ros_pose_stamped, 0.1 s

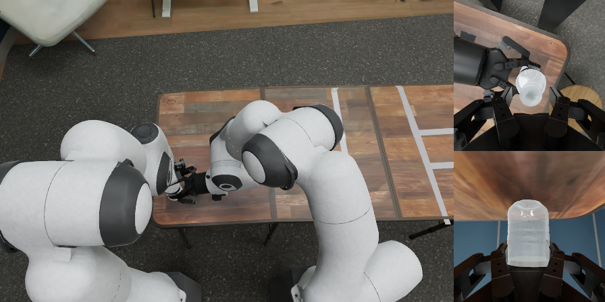R 361 215 69, 3 91 -42, -100 4 0, 50. L 360 215 164, 0 0 -100, -34 94 0, 56. Camera -25 19 1199, 42 0 -91, -4 -100 -1
right_pose: {position: {x: 0.3607, y: 0.2147, z: 0.0690}, orientation: {x: -0.585, y: 0.607, z: 0.373, w: 0.388}}
right_gripper: {position: 0.0500}
left_pose: {position: {x: 0.3600, y: 0.2153, z: 0.1640}, orientation: {x: 0.175, y: -0.985, z: 0.002, w: 0.002}}
left_gripper: {position: 0.0561}

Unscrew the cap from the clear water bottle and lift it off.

right_pose: {position: {x: 0.3589, y: 0.2139, z: 0.0671}, orientation: {x: -0.586, y: 0.607, z: 0.373, w: 0.385}}
right_gripper: {position: 0.0098}
left_pose: {position: {x: 0.3592, y: 0.2159, z: 0.1647}, orientation: {x: 0.176, y: -0.984, z: 0.003, w: 0.002}}
left_gripper: {position: 0.0560}
